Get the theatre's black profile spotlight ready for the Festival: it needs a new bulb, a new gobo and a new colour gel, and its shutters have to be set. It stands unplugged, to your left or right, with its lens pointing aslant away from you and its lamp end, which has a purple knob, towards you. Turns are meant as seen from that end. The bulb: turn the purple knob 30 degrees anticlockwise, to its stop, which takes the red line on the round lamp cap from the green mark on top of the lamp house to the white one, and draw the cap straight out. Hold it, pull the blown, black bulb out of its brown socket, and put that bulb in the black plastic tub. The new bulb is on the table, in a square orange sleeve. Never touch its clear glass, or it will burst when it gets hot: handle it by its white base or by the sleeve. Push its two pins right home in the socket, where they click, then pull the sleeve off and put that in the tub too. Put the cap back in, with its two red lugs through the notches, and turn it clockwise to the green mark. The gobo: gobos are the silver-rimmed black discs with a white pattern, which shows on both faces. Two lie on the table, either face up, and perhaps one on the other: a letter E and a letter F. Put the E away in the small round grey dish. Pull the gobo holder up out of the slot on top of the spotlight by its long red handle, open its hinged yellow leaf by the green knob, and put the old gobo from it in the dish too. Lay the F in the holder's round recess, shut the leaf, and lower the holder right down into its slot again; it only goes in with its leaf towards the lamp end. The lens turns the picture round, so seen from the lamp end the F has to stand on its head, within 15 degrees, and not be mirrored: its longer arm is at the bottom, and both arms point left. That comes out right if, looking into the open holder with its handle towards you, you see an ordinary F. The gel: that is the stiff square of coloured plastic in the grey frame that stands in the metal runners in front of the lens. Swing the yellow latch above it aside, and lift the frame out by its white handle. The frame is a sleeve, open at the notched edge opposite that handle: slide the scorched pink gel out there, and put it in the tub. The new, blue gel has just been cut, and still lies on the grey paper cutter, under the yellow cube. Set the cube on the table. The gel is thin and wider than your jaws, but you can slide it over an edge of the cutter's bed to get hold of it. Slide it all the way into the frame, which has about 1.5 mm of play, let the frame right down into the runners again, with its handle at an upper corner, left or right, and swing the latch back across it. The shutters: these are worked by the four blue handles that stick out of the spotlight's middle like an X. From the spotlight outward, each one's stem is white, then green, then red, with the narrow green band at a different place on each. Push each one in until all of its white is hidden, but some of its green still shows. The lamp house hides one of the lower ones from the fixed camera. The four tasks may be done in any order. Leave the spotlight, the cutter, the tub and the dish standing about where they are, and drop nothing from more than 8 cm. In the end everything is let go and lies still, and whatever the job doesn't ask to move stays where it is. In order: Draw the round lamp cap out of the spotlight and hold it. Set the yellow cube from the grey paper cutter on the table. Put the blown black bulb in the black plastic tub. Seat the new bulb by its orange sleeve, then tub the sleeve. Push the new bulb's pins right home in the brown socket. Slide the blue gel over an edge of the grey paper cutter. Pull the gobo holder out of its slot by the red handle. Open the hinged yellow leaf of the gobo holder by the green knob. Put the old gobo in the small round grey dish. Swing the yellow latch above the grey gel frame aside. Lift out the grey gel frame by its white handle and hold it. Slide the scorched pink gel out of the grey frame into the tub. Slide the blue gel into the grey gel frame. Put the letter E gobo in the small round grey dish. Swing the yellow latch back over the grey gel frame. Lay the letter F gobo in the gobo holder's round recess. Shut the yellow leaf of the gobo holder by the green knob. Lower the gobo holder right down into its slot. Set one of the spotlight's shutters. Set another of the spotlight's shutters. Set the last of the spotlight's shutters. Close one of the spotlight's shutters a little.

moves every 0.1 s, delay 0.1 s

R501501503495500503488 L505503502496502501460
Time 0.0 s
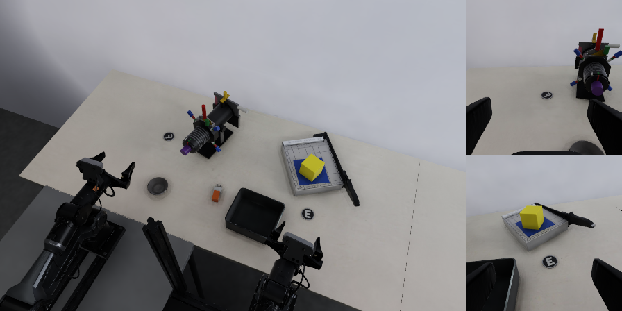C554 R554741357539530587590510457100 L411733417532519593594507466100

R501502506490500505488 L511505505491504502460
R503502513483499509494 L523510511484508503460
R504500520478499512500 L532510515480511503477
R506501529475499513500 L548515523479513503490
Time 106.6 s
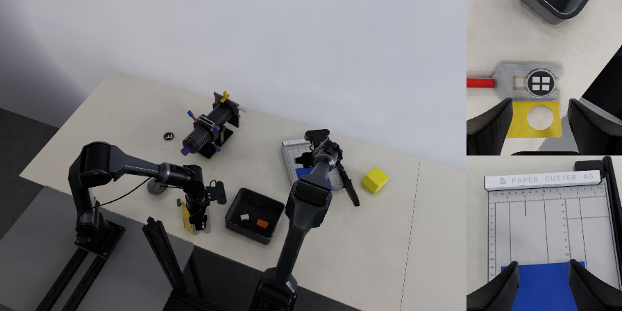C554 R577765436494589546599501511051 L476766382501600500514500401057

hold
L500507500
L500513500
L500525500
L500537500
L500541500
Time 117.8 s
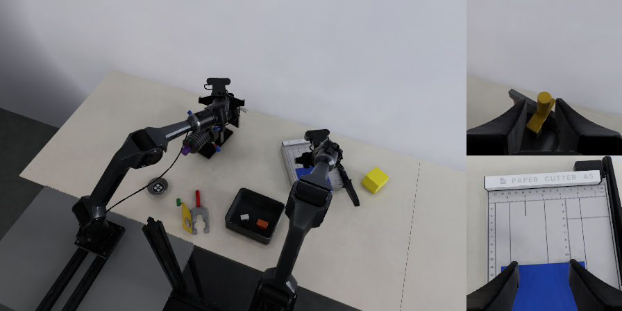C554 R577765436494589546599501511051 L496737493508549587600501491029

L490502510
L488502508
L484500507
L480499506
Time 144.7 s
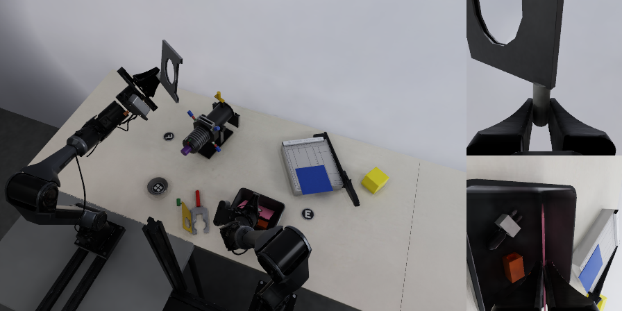C554 R521763383527574562531433567002 L452668448572469562538592502015

hold
hold
hold
R500500500500501500519
R500500500500501500519
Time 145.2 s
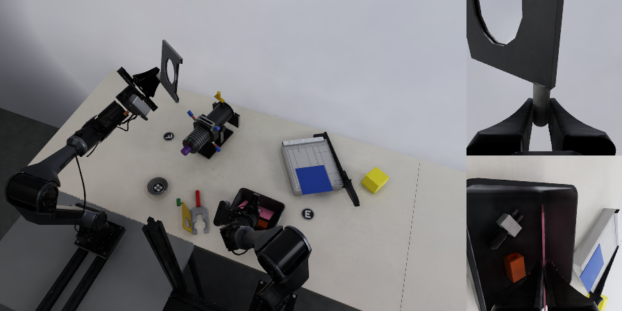C554 R521763383527574561531433567004 L452668448572469562538592502015

R500500500500500500513
hold
hold
hold
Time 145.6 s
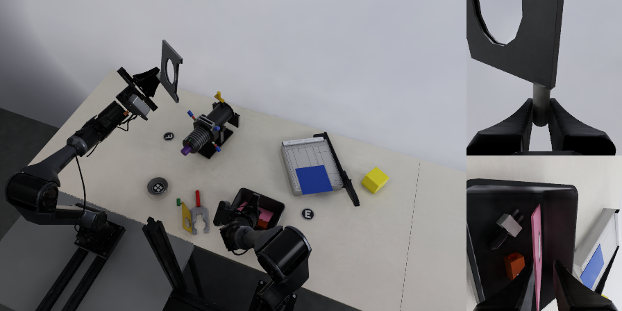C554 R521763383527574561531433567019 L452668448572469562538592502015

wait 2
R499495497
R497491494
R495480489
R495470487
R500461493
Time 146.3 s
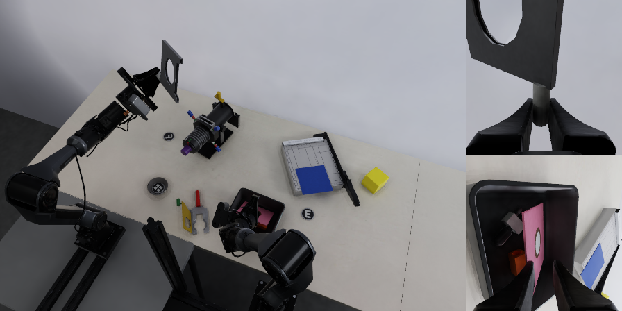C554 R520760381527575561531433568019 L452668448572469562538592502015

R507457498500498499500
R523472507500494499500
R538490514500492498500
R546506519499490497500
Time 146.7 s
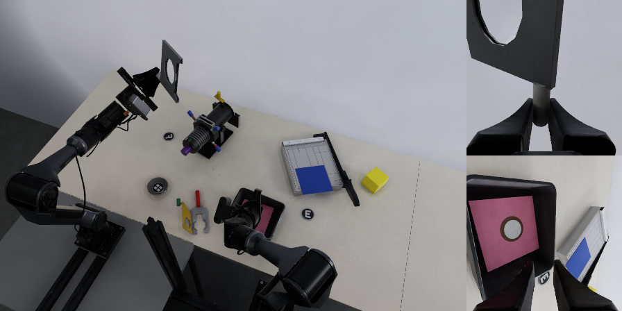C554 R524750380526574561529433568019 L452668448572469562538592502015

R546514521498488497500
R545515522499487497500
R545515523499486497500
R546518523499485498500
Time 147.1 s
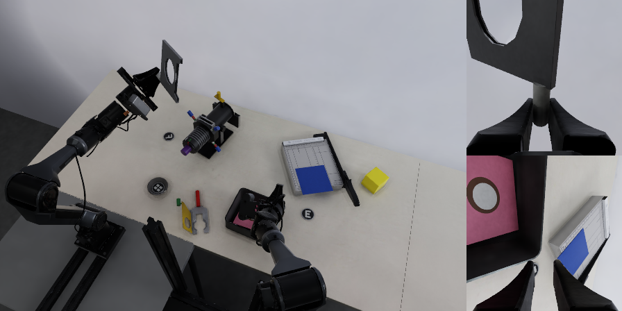C554 R541754386523576561523435572019 L452668448572469562538592502015

R548519523500484498500
R552519526504481500500
R555516531510479500500
R559515534518476501500
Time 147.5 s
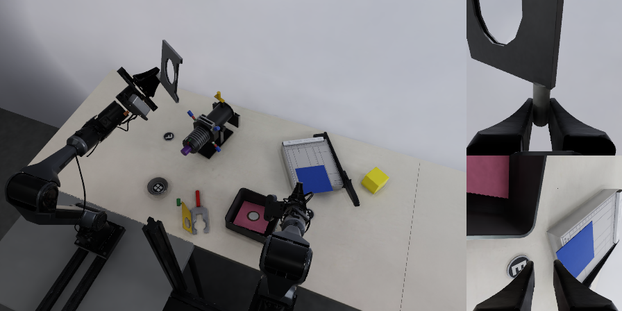C554 R559763392514578562512437577019 L452668448572469562538592502015

R561515534523474501500
R551510528523476500500
R538505522522479499500
R519500513515486499500
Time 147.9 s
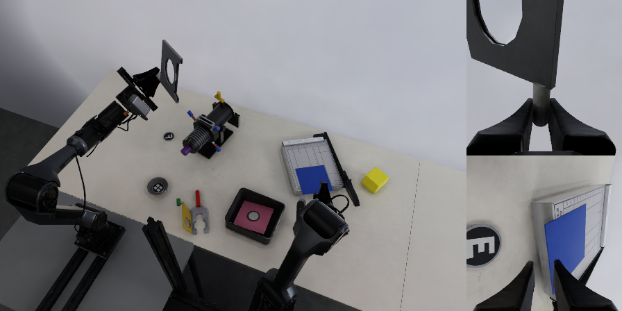C554 R578771402495564576498423564019 L452668448572469562538592502015

R507496507509492499500
R501494503505496499500
R500494502503498499500
R501495502
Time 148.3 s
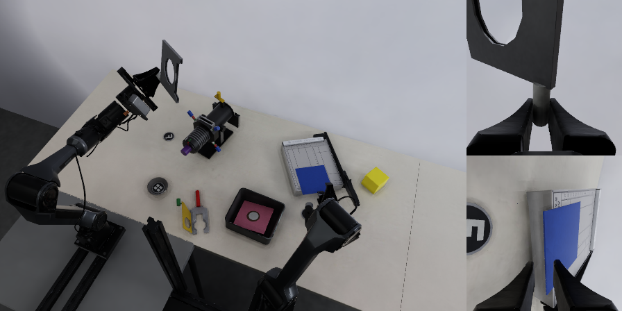C554 R581772404488558581493418557019 L452668448572469562538592502015

R501495502
R501495502
R501497501
hold
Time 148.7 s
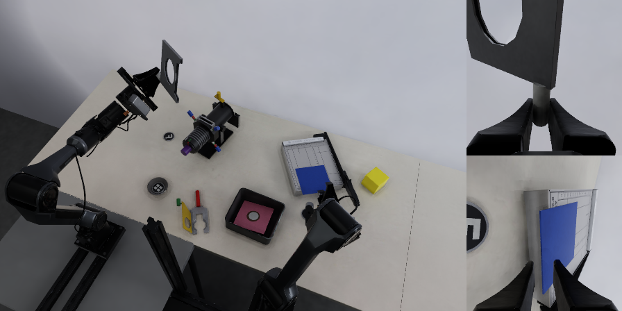C554 R581771404488556582492417556019 L452668448572469562538592502015

hold
hold
hold
R499501503500500500515
R499503506500500500515
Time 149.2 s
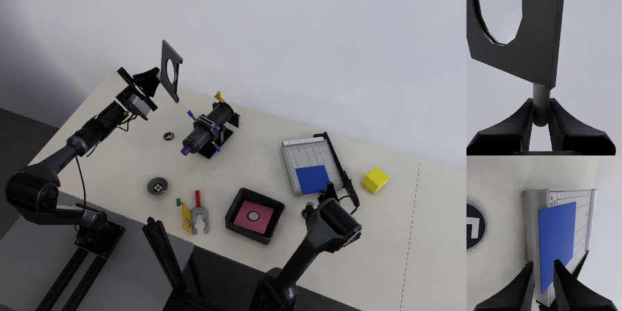C554 R581770404488556582492417556022 L452668448572469562538592502015

R498506510500500500508
R497509514
R496510515
R497510515
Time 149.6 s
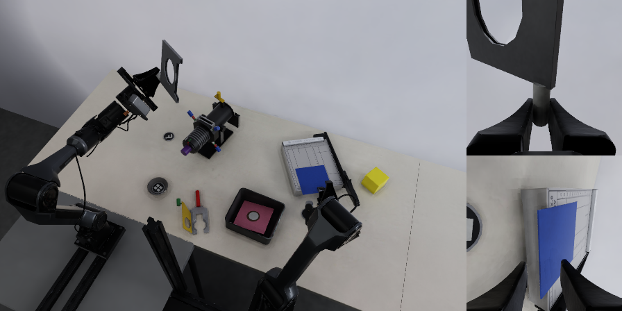C554 R581772407487556582491417555034 L452668448572469562538592502015

R498509512500501500500
R499508510501501500500
R499503508505501501500
R499497507510501502500
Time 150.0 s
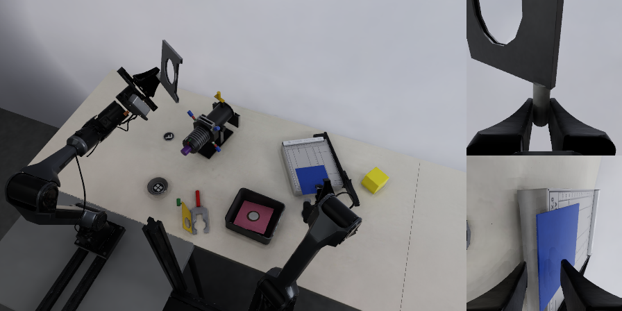C554 R580774410487555583492416554034 L452668448572469562538592502015

R498490506511500502500
R498487505510500502500
R499486502505501502500
R499487501502502502500
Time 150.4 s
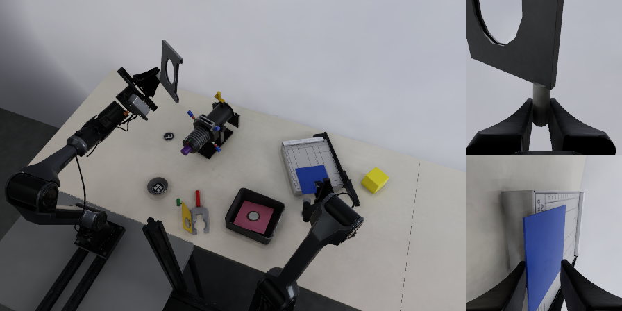C554 R580771413486545588492411545034 L452668448572469562538592502015

R500486501
R499485502
R498486502
R497487502497500501500
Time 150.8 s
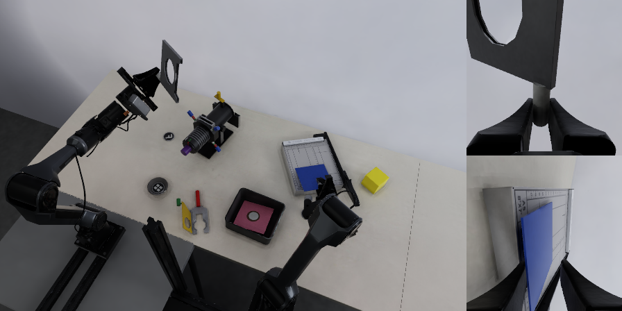C554 R580767414487543589493410542034 L452668448572469562538592502015

R496490502
R497491502
R497495502
R498497502
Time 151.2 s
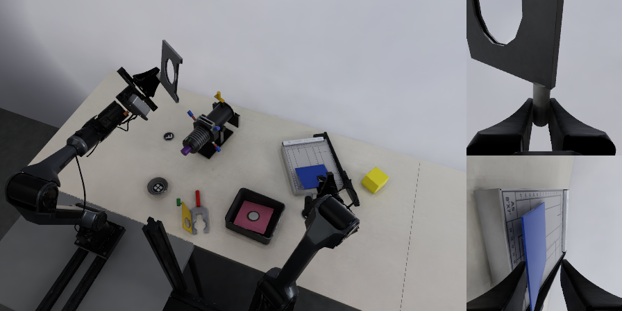C554 R580764414486544589494410544034 L452668448572469562538592502015

R499498502
R499499502
R499499502
R499499501
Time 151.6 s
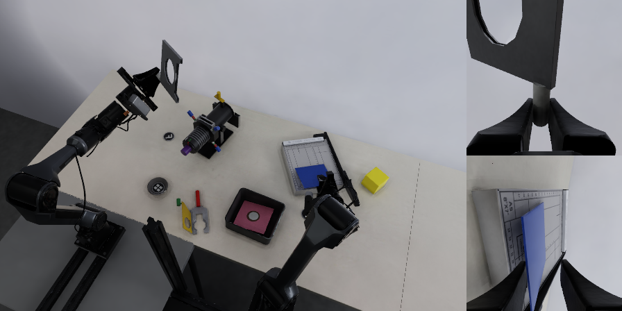C554 R580763414486545588494411544034 L452668448572469562538592502015

hold
hold
hold
hold
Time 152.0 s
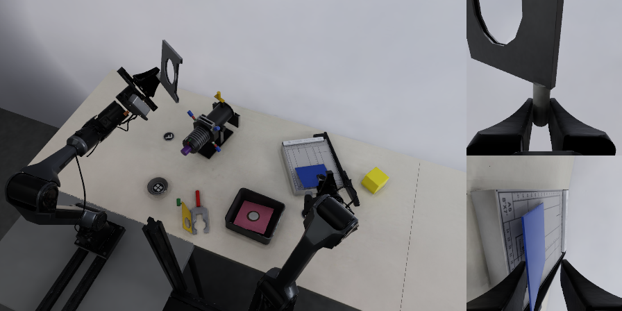C554 R580763414487545588494411545034 L452668448572469562538592502015

R500500500500500500466
R500500500500500500466
R500500500500500500480
hold
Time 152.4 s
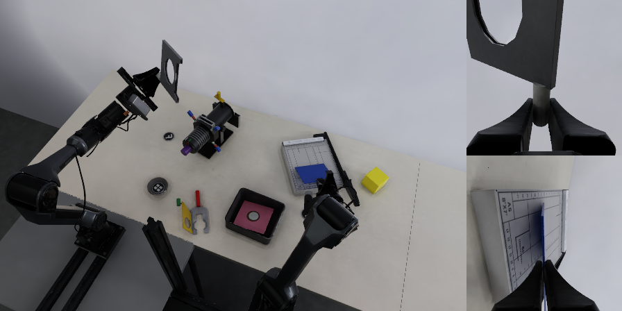C554 R580763414487545588494411545001 L452668448572469562538592502015

hold
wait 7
R499493500
R499486500
R495471498500502500500
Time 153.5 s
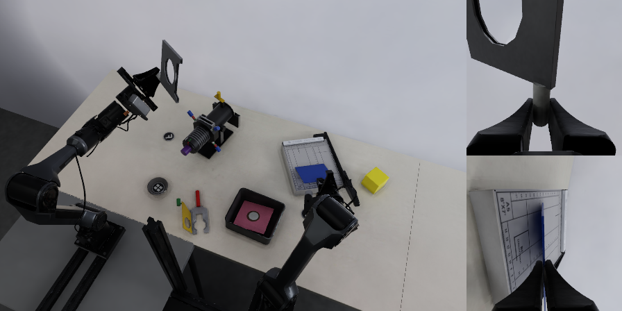C554 R580762414487545588494411545001 L452668448572469562538592502015

R490458497500504500500
R475447493501509501499
R461443489501514503499
R451441486504516506499
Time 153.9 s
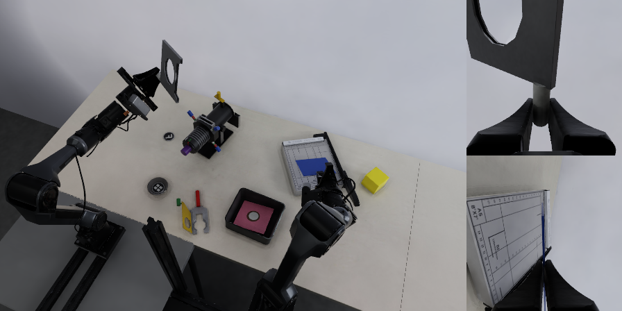C554 R575748413492546589495411545001 L452668448572469562538592502015

R450439485507517508499
R451438484510516513499
R451438483512514516499
R451439483513510521499
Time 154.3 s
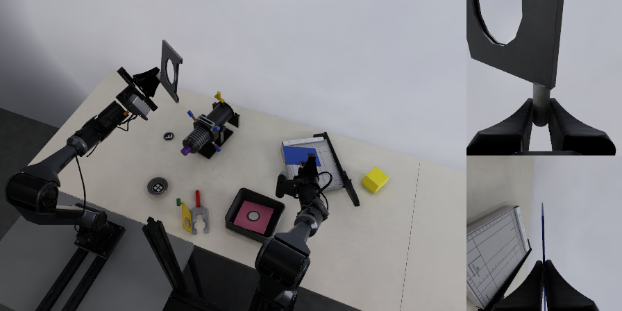C554 R558727409504538592508408538001 L452668448572469562538592502015

R451440483513507525499
R456447485511505526499
R462451487509503526499
R454440485508500534499
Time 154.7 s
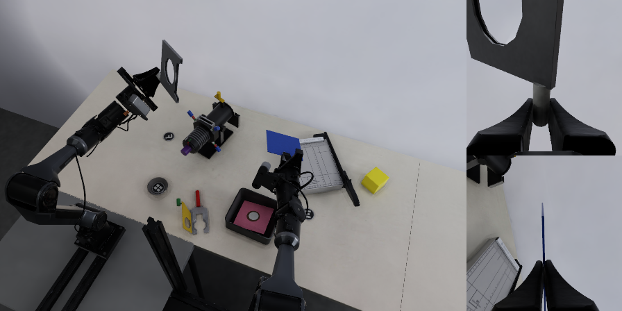C554 R542708404504526596532408524001 L452668448572469562538592502015

R442427482508497544499
R439424481505494548499
R443428481501493548499
R446435482495493546499
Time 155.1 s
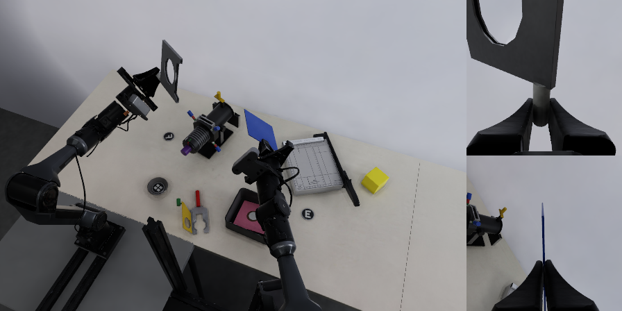C554 R523686399490517598569430519001 L452668448572469562538592502015

R447438483491492546499
R447439484487491545499
R446441485484489544499
R445446486481488541499
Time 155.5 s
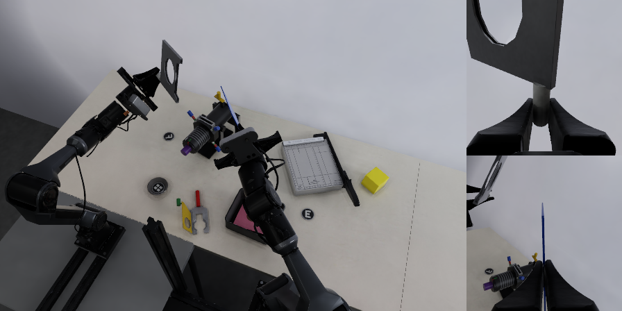C554 R506662393473513595592475529001 L452668448572469562538592502015

R445447486480488538499
R455457488482490530499
R464469491486492523499
R479485495491495512499
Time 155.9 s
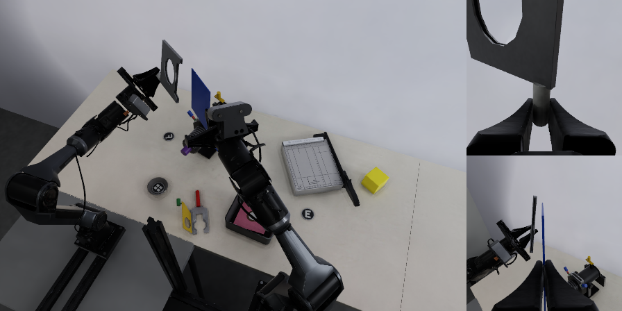C554 R489646389456518588589521540001 L452668448572469562538592502015

R489493498496497506499
R495498500
R496499501
R497499502
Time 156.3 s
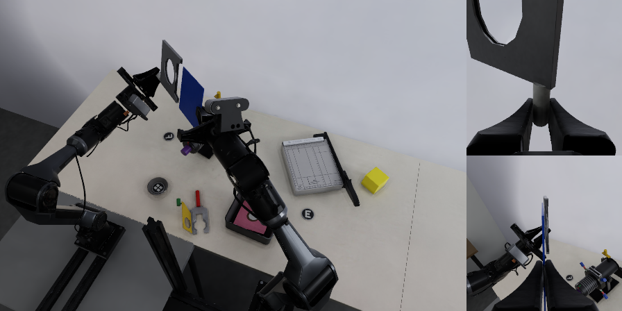C554 R485643388452519586586530541001 L452668448572469562538592502015

R497498502
R498498501
R498498501
hold
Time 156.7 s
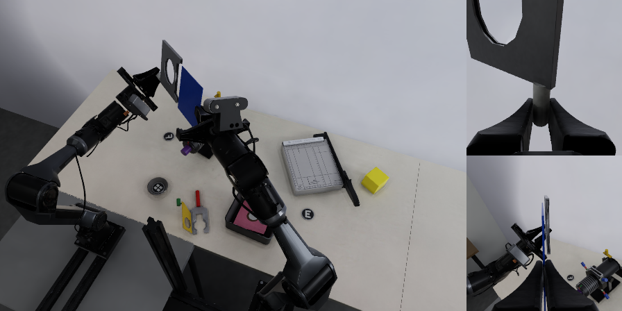C554 R485643388452520585586531541001 L452668448572469562538592502015

hold
hold
hold
R502502504
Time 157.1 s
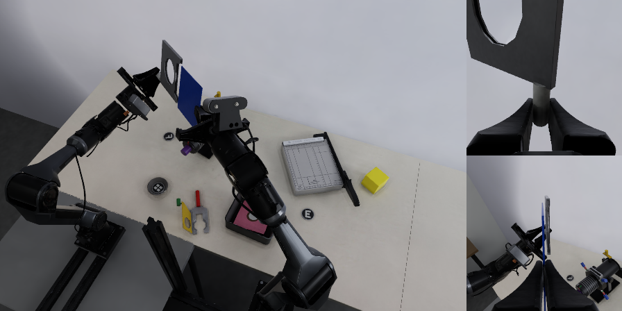C554 R485643389452520585586530542001 L452668448572469562538592502015

R504504507502500499499
R503505510
R503506510
R501504510
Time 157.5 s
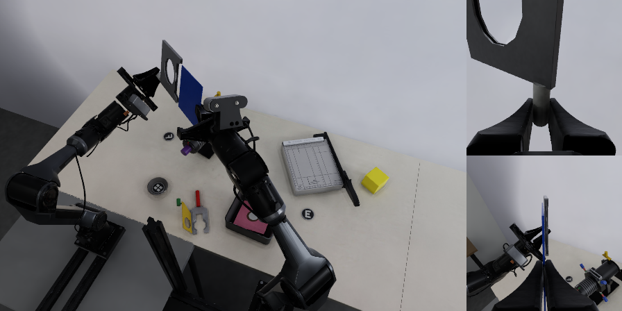C554 R485644391451519585586529543001 L452668448572469562538592502015

R498504512
R496504512
R496504511
R498502507
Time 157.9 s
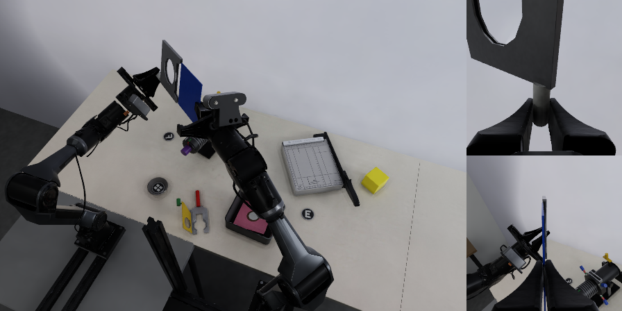C554 R484645394451519585586528543001 L452668448572469562538592502015

R500500504
R501498502
R502498501
R502498501
R502498501
R502499501
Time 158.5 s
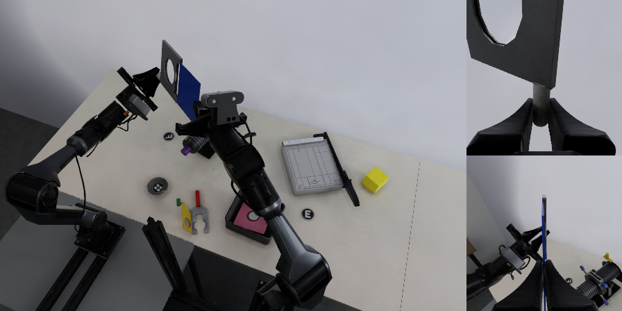C554 R483646395451519585586528543001 L452668448572469562538592502015

hold
hold
hold
hold
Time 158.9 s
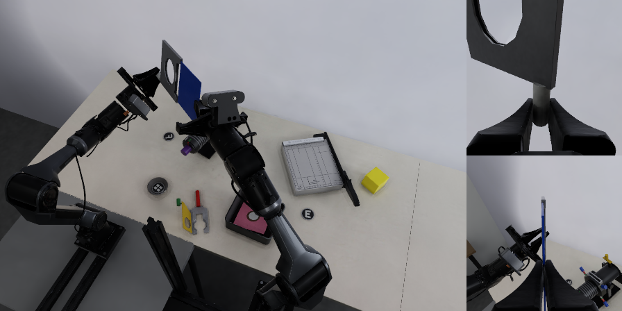C554 R484645395452519585586528543001 L452668448572469562538592502015

R500501501
R499501501
R498501503
R498502504
R497502505
R497502505
R498502503
R498501502
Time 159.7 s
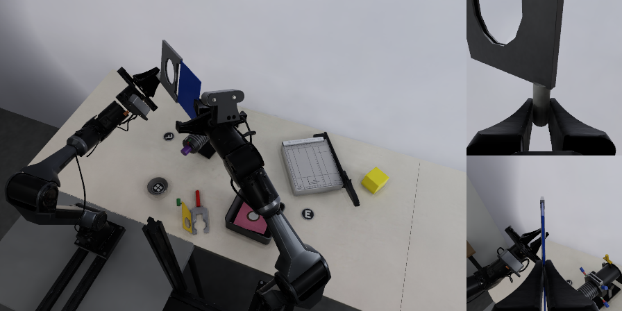C554 R483646396452519586586529542001 L452668448572469562538592502015

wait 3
R499500502
R499500502
R498500502
R498500503
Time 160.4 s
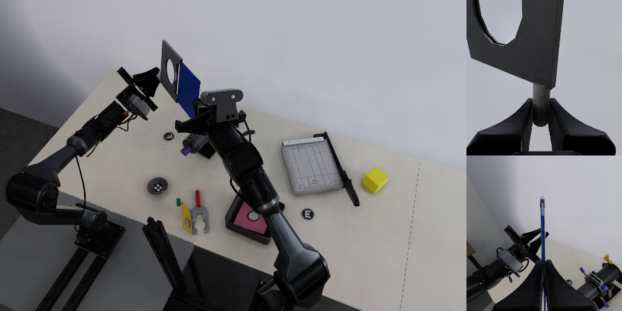C554 R483646397452519585586528543001 L452668448572469562538592502015

R498500503
R499500503
hold
hold
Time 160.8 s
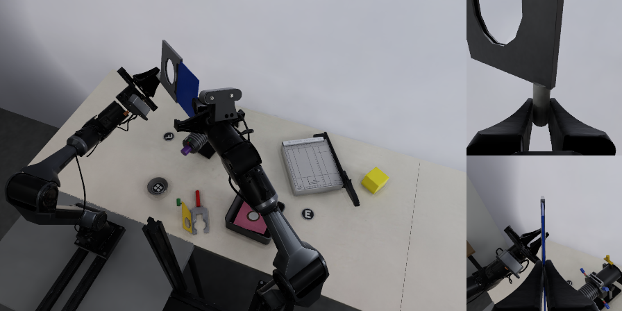C554 R482646398451519585586528543001 L452668448572469562538592502015

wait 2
R499499502
R498500503
R496501507
R495501510
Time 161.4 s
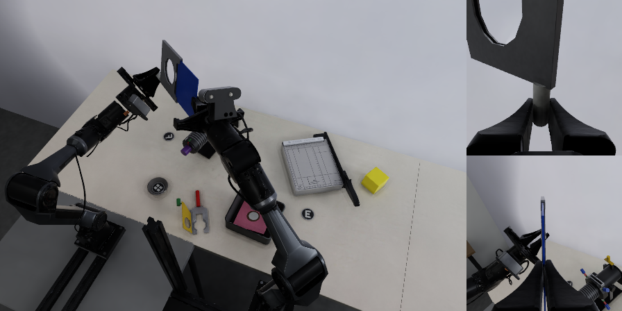C554 R482646399451519585586528543001 L452668448572469562538592502015

R492501515
R490502518
R489502520
R488502521
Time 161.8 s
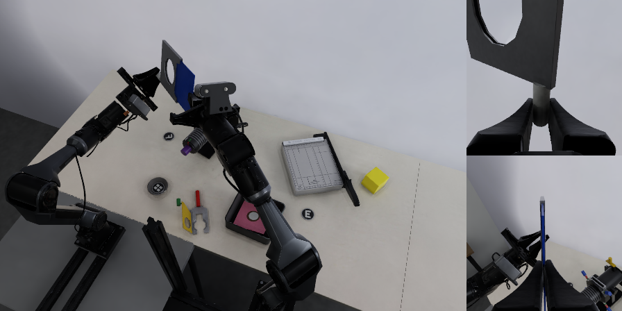C554 R479647404452519585586528542001 L452668448572469562538592502015

R488502521
R488502521
R488502521
R488502521
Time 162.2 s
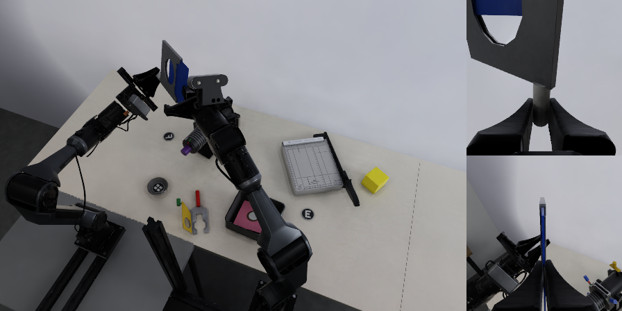C554 R475649411452520585586528542001 L452668448572469562538592502015

R489502519
R491501517
R493500513
R495500510
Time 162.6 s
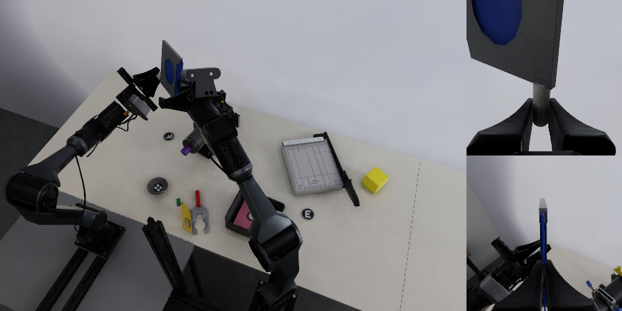C554 R471650418452520585586528542001 L452668448572469562538592502015

R496500506
R498499504
R499498502
hold
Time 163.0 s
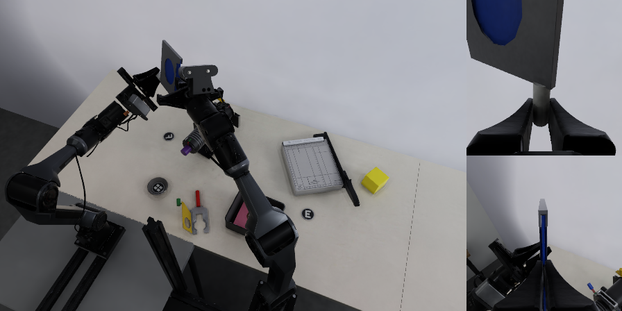C554 R470651420452520585586528542001 L452668448572469562538592502015

hold
hold
hold
R501499499501500501521
R500500499501500501521
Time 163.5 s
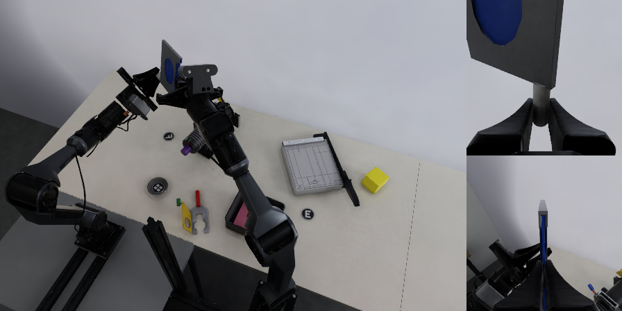C554 R469651421451519585586529543004 L452668448572469562539592502015

R500500500500500501515
hold
R501500498
R501500498
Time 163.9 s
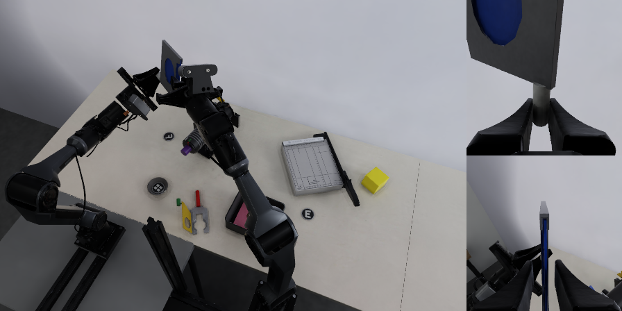C554 R469650421451518585586529543021 L452668448572469562538592502015

hold
hold
hold
R503501496
R505501492
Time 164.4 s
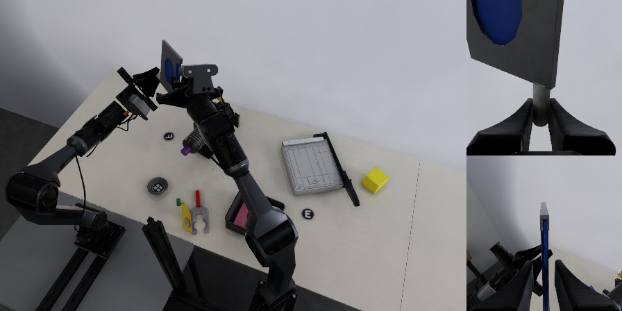C554 R469650421451518585586529543021 L452668448572469562538592502015

R509499484
R512497479
R511496480
R509497483
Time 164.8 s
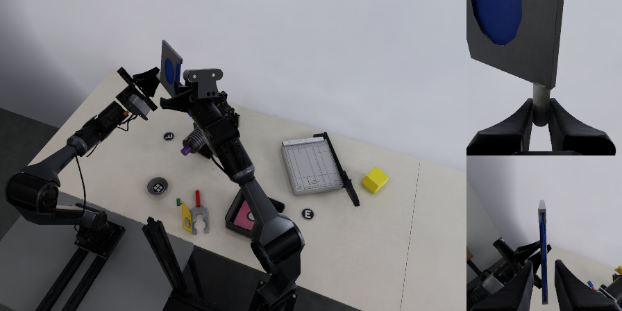C554 R473649415451518585585530542021 L452668448572469562538592502015

R504500491
R501502496
R499503499
R498503500
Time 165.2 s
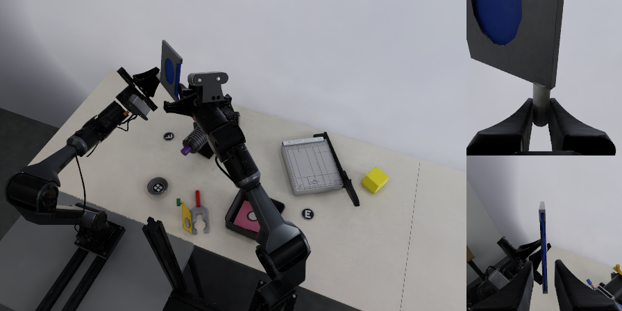C554 R475648412451518585585530543021 L452668448572469562538592502015

R498502500
R498502500
hold
hold
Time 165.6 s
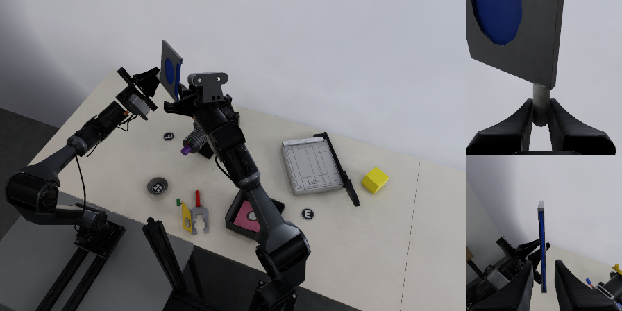C554 R475648412451518586586530542021 L452668448572469562538592502015

hold
R507512499497502499538 L509506504496502499490
R516523497493504500538 L517513509493504499490
R531542495488509501524 L531524518484507497490
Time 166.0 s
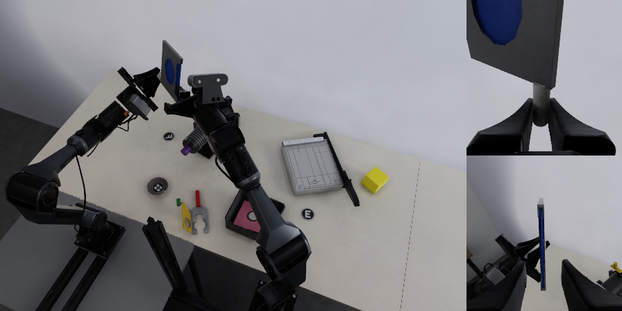C554 R475651412452520585586530541045 L453669449573470562538592500015

R543554493484513501505 L540532525478508495490
R551561493483517502500 L546537530470508491490
R554564492483518503500 L547539531465507489490
R554565492483519503500 L547539531459504485490
